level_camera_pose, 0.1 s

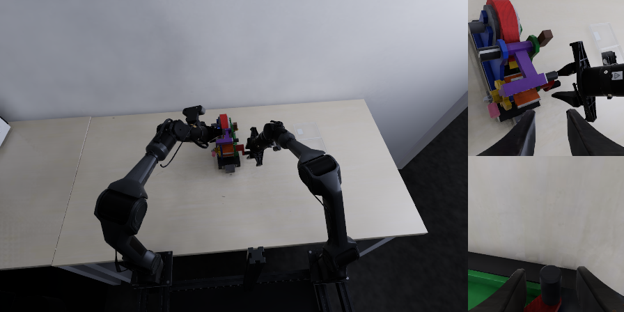R 58 949 627, -36 91 20, 13 26 -96, 39. L -75 758 573, 49 73 48, 87 -45 -21, 26. Camera 1005, -1 84 54, 100 1 0
R515737407464591520513526404039 L481689393549573548587455479026

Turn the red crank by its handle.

R513738407463591519513526404040 L481689393549573548587455479025
